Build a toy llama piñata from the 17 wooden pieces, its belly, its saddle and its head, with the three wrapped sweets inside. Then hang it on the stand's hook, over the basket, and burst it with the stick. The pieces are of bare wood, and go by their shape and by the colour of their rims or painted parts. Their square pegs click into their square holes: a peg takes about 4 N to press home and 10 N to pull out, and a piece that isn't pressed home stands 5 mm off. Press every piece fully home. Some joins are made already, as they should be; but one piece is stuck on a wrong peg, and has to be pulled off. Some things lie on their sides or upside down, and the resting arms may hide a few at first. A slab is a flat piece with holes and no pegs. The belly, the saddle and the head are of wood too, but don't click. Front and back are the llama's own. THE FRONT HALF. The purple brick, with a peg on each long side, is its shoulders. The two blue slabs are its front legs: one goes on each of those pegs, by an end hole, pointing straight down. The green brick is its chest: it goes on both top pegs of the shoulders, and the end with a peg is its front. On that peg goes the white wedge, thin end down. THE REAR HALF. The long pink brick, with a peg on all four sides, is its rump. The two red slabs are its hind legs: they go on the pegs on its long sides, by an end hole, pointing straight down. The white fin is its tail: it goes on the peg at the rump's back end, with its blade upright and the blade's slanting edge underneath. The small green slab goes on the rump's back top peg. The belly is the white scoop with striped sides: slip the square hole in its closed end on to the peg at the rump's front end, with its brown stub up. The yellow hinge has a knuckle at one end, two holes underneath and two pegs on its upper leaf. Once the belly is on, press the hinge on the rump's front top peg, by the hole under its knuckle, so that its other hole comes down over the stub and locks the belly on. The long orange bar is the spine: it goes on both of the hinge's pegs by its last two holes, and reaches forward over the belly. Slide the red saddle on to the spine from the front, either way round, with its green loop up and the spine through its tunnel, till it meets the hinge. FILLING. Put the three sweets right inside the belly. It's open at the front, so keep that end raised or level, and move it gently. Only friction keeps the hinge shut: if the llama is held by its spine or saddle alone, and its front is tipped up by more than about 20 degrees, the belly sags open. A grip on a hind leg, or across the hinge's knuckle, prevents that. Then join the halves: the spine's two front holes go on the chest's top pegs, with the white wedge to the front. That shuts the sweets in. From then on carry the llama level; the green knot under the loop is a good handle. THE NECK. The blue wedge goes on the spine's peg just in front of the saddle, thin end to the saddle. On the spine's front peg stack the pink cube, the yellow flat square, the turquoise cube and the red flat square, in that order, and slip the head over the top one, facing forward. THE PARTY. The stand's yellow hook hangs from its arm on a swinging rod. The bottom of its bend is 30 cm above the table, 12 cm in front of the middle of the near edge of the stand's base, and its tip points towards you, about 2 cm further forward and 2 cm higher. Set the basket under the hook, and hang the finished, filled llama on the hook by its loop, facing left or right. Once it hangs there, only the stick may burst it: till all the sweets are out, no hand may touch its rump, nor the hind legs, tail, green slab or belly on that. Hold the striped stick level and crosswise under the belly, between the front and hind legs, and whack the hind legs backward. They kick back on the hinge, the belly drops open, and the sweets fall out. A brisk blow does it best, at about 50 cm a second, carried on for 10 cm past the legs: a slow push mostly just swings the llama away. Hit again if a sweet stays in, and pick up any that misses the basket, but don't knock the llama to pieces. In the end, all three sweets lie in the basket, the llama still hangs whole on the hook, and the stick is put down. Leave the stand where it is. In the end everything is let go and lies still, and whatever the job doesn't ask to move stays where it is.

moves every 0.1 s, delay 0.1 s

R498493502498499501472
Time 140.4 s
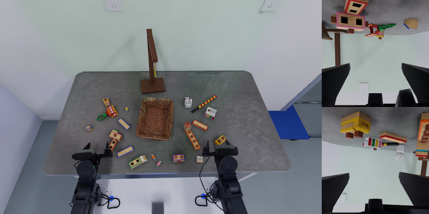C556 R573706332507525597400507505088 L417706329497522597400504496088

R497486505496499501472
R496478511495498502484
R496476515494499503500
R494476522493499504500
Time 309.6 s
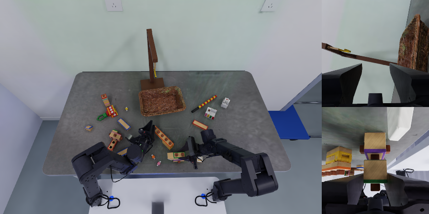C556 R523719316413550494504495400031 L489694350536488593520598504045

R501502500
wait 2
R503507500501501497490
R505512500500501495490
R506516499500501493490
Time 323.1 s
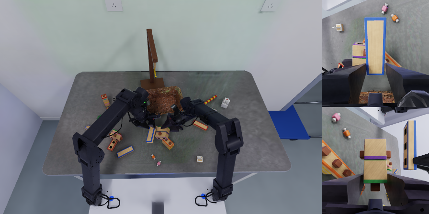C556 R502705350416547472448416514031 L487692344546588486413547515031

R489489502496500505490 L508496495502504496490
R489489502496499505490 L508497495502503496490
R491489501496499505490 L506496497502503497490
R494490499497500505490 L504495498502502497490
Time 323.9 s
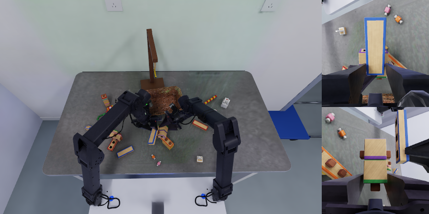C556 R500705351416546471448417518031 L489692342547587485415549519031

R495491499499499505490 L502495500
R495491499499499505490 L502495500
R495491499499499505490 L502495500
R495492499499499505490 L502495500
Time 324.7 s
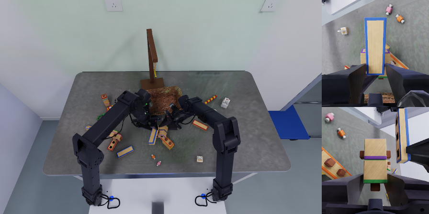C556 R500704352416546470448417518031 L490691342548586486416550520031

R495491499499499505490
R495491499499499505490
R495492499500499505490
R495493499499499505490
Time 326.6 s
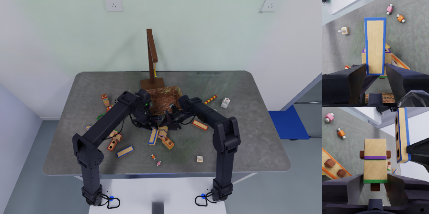C556 R500704352416546471448417518031 L490691342549586486416551520031

R495492499499499505490
R495492499499499505490
R496492499499499505490
R496492499499499505490
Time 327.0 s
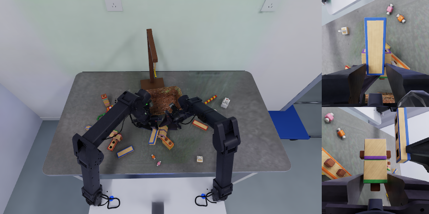C556 R500704352416546470448417518031 L490691342549586486416551520031

R495492499499500505490
R495493499500500505490
R495493499499499505490
R495491499499499505490
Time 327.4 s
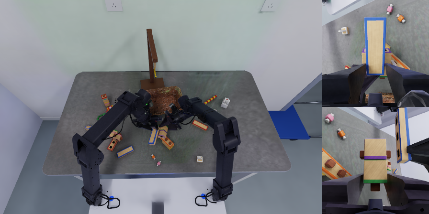C556 R500704352416546470448417519031 L490691342549586486416551520031

R496491499500499505490
R496492498499499505490
R496492499499499505490
R495492499499500505490
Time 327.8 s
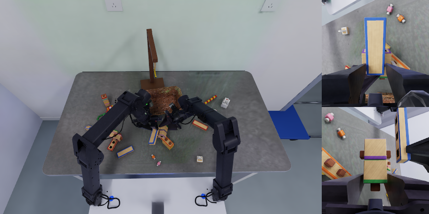C556 R500704352416546470448417518031 L490691342549586486416551520031

R495492499500500505490
R495492499499499505490
R496492499499499505490
R496492499499499505490
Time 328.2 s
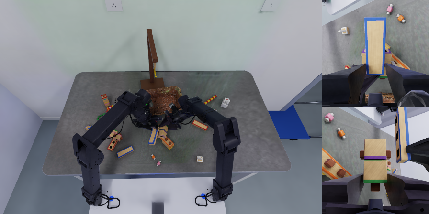C556 R500704352416546471448417518031 L490691342549586486416551520031

R495493498499499505490
R495492498499499505490
R495492499499500505490
R495493499499500505490 L500501499
R496492499499499505490 L500502499
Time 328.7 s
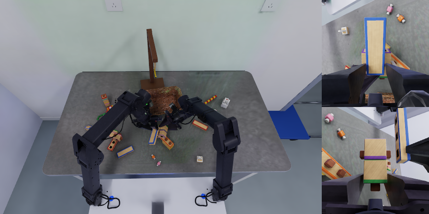C556 R500704352416546470448417519031 L490692342549586486416551520031

R496491499500499505490
R495492499500499505490
R495493499499499505490
R496492498499499505490
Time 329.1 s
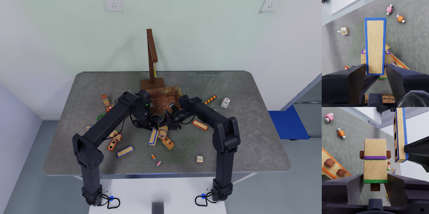C556 R500704352416546470448417518031 L490692342549586486416551520031

R496492499499499505490
R495492499499500505490
R495492499499500505490
R495492499499500505490
R496492499500499505490
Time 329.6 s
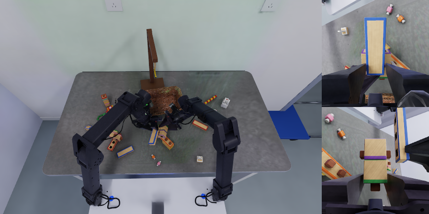C556 R500704352416546470448417519031 L490692342549586486416551520031

R496492499500499505490
R496492498499499505490
R495491499499499505490
R495491499500499505490
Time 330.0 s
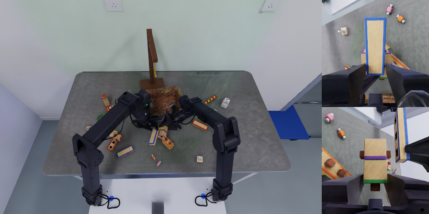C556 R500704352416546470448417518031 L490692342549586486416551520031

R495492499500499505490
R495493499499499505490
R496492499499499505490
R496492499500500505490
R495492499500500505490
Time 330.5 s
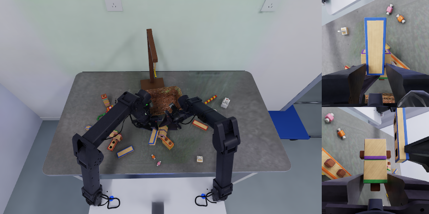C556 R500704351416546470448417518031 L490692342549586486416551520031

R495492499499499505490
R495492499499499505490
R496492499499499505490
R496493499499499505490
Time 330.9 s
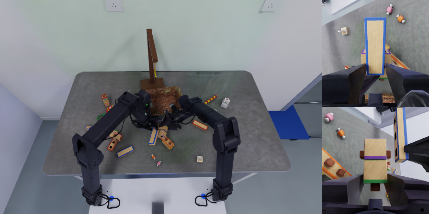C556 R500704352416546471448417518031 L490692342549586486416551520031

R495493499499499505490
R495492499499500505490
R496492499499500505490
R496492499499499505490
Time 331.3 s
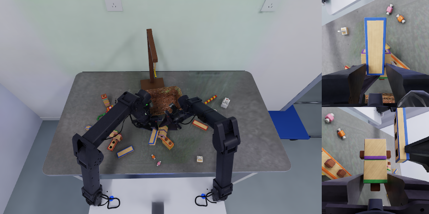C556 R500704352416546470448417519031 L490692342549586486416551520031

R496491499500499505490
R495491499500499505490
R495492499499500505490
R496492499499500505490
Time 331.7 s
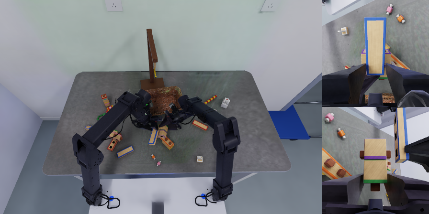C556 R500704352416546470448417518031 L490692342549586486416551520031

R496492498499499505490
R495492499499499505490
R495492499500499505490
R495491499500500505490
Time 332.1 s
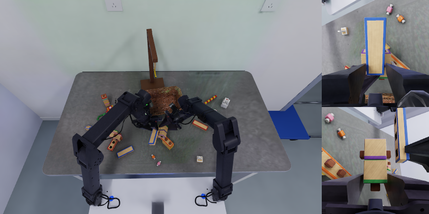C556 R500704352416546470448417518031 L490692342549586486416551520031

R495492499499500505490
R496492499499499505490
R496492499499499505490
R495492499499499505490
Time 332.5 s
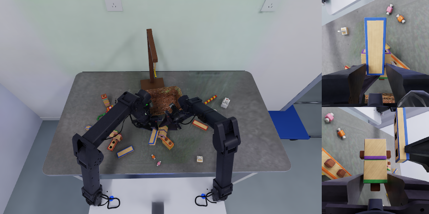C556 R500704352416546471448417518031 L490692342549586486416551520031

R495492499499499505490
R496492499499499505490
R496492499499499505490 L501502501500500498490
R495493499499500505490 L502505502501500497490
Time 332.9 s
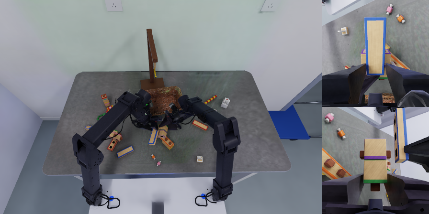C556 R500704352416546470448417518031 L490692342549586486416551520031

R495493499500500505490 L503505502501501496490
R495492499499500505490 L503502501500501496490
R495491499499499505490 L503499500
R496491499499499505490 L502498499
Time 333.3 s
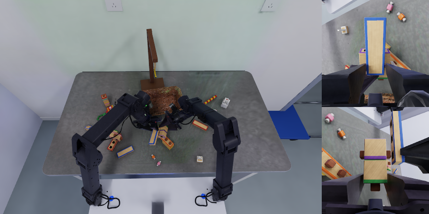C556 R500704351416546471448417519031 L490694342551585486418553520031

R496491499500499505490 L502498499
R496492499499499505490 L502499499
R495492499499499505490 L502499499
R495492499499499505490 L502499499
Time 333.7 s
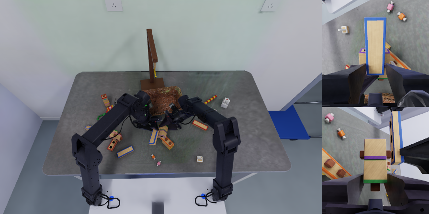C556 R500704352416546470448417518031 L490694342552585487418553520031

R495493499499500505490 L501499499
R496493499499500505490 L501499499
R496493499499499505490 L501499499
R495491499500499505490 L501499499
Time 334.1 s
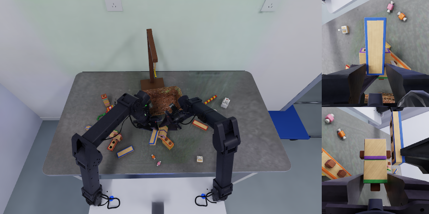C556 R500704351416546470448417519031 L490694342552585487418553520031

R495491499500499505490 L501499499
R495492499499499505490
R496492499499500505490
R495492499500500505490
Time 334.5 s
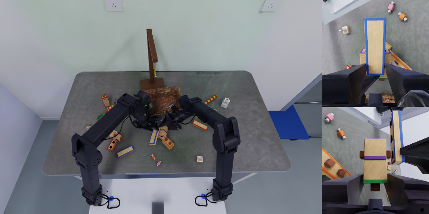C556 R500704352416546470448417518031 L491694342552584486418554520031

R495492499499499505490
R495491499499499505490
R496492499499499505490
R496493499499499505490
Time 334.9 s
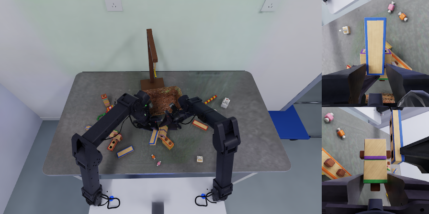C556 R500704352416546471448417518031 L491694342552584486418554520031

R496493499499499505490
R495492499500499505490
R495492499500500505490
R495492499499500505490
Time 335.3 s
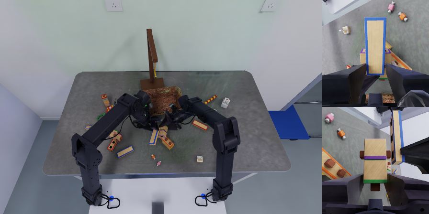C556 R500704351416546470448417518031 L491694342552584486418554520031

R495492499499499505490
R496491499499499505490
R496492499500499505490
R495492499499499505490
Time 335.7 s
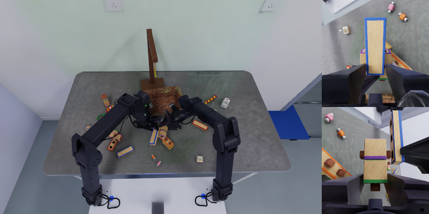C556 R500704352416546470448417518031 L491694342552584486419554520031

R495492499499500505490
R496493499499500505490 L500501499
R496493499499499505490 L501502499
R495491499499499505490 L501502499
R495491499500499505490 L502502500
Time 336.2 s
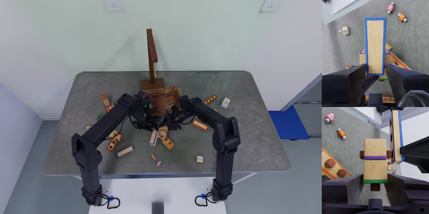C556 R500704352416546470448417518031 L491694342552584486418554520031

R496492499499500505490 L503502500
R496492499499499505490 L503502500
R496492498499499505490 L503503500
R495492499500499505490 L502503500
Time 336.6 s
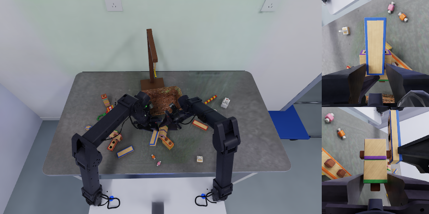C556 R500704352416546470448417518031 L491695342552584486419554521031

R495492499499500506490 L502503499
R495492499499500506490 L502503499
R495491499499500505490 L502502499
R495490500499499505490
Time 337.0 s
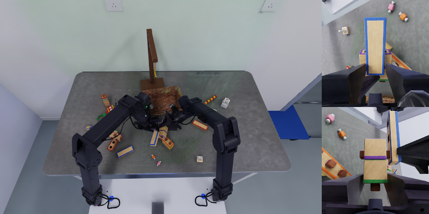C556 R500705351416546470448417519031 L492696342553584486419554521031

R495490500499499505490
R495491499500499505490
R495492499500500506490
R496493499500500505490
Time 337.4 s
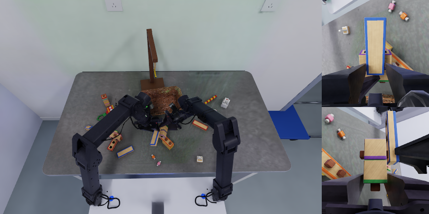C556 R500704351416546470448417519031 L492696342553584486419555521031

R496492499499499505490
R495492500499499505490
R495492500500499505490
R495492500500500505490
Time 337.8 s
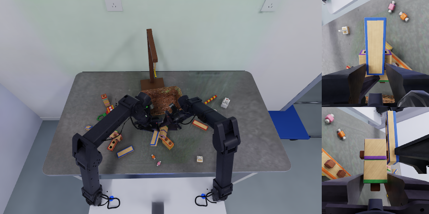C556 R500704351416546470448417519031 L492696342553584486419554520031

R496492500500500505490
R496492500499500505490
R496492499499499505490
R495492499499499505490
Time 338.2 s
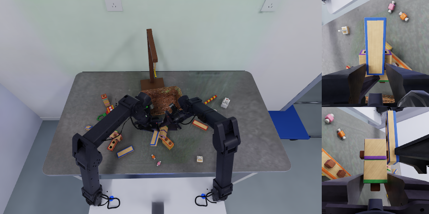C556 R500704351416546470448417518031 L492696342552584486418554521031

R493488499500499507490 L502503498499500500490
R492485499499499508490 L503505496498501501490
R490482499499499510490 L505507496
R489478498499499512490 L506509495
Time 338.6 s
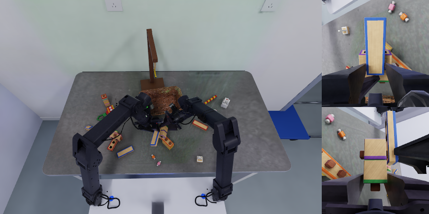C556 R500704351417546470447417518031 L492696341552584486418554520031

R488478499499499512490 L505509495
R489478499499499512490 L505507495
R489477499499499512490 L504505496
R488477499498499512490 L504505496
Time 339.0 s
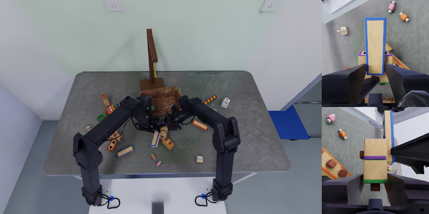C556 R500705351417547470447417518031 L493698341552584486418554520031

R490480499498499511490 L503503497
R491482499499500510490 L502501498
R493485499499500509490 L501500499
R494488500499500507490 L500499500500500500490
R495490501499499506490 L499498501
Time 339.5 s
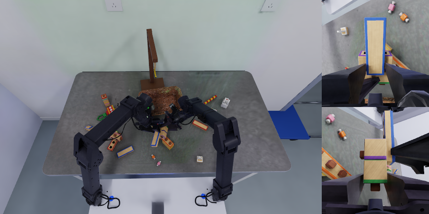C556 R500705351417546470447417519031 L493697341552584485418554520031

R495490500499499506490
R495490500499500506490
R495491500499500506490
R495491500499500505490
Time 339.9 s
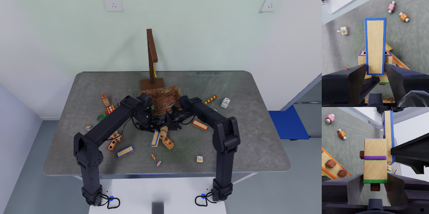C556 R500705351417546470447417518031 L493697341552584486418554520031

R495491499500500505490
R495491500500500505490
R495491500499500505490
R495491500499499505490
R495491500500499505490
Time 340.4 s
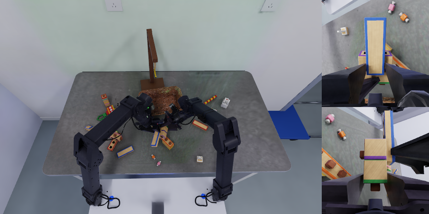C556 R500705351416546470448417519031 L493697341552584485418554520031

R495491500499500505490
R495491500499500505490
R495491500499500505490
R496491500499500506490
R495492500499500506490
R495491499499499505490
R495491500500499505490
R495491500500500505490
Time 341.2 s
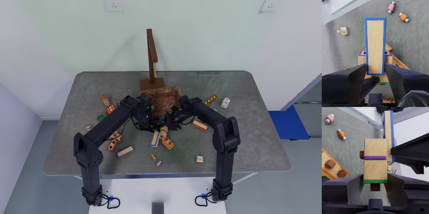C556 R500704351416546470448417518031 L493697341552584485418554520031

R495491500500500505490
R495492500499500505490
R496492500499500505490
R496492500500500505490
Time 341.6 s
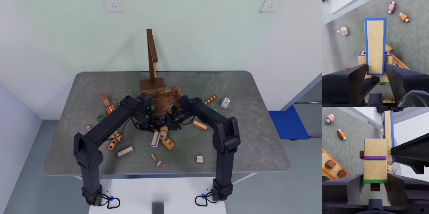C556 R500704351416546470448417518031 L493697341552584485418554520031

R495492500500499505490 L500500500500500499516
R495491500499499505490 L500500500500500499516
R495491500499500505490 L500500500500500500513
R496492499499500505490
R496492499499500505490
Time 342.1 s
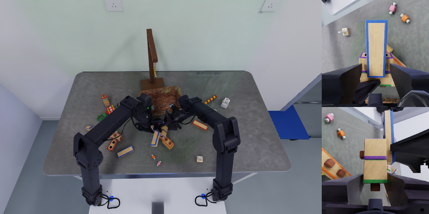C556 R500704351416546470448417518031 L493697341552584485419554520045

R496491499499499505490 L499500502
R495491499499499505490 L499500502
R504492506500502505490 L490491502502500501500
R513494513500505504490 L481482501503501502500
